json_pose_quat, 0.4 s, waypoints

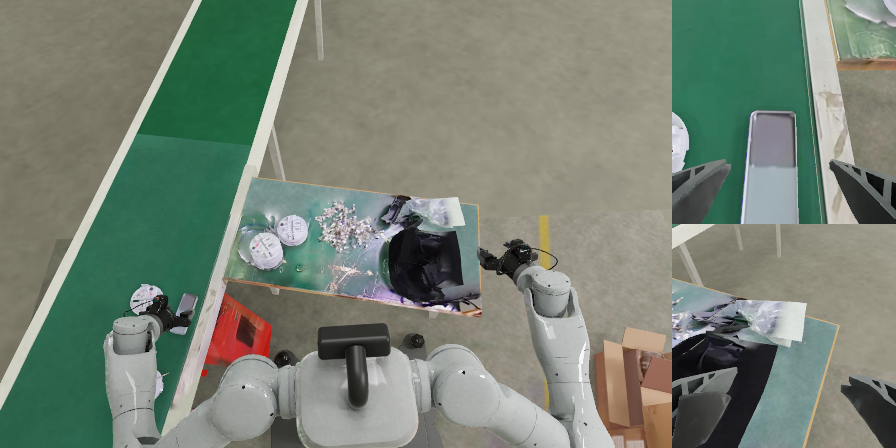R 389 -440 218, 80 15 -58, 16 -99 -3, 79. L 306 511 65, 56 -14 -82, -23 -97 1, 69. Camera -105 27 1299, 49 -1 -87, -5 -100 -2
{"right": {"position": [0.389, -0.440, 0.218], "rotation": [0.049, -0.886, -0.065, -0.457], "gripper": 0.079}, "left": {"position": [0.306, 0.511, 0.065], "rotation": [0.038, 0.947, -0.108, 0.300], "gripper": 0.069}}

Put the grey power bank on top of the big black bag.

{"right": {"position": [0.389, -0.442, 0.219], "rotation": [0.048, -0.885, -0.066, -0.458]}, "left": {"position": [0.310, 0.519, 0.012], "rotation": [0.036, 0.947, -0.108, 0.300], "gripper": 0.068}}
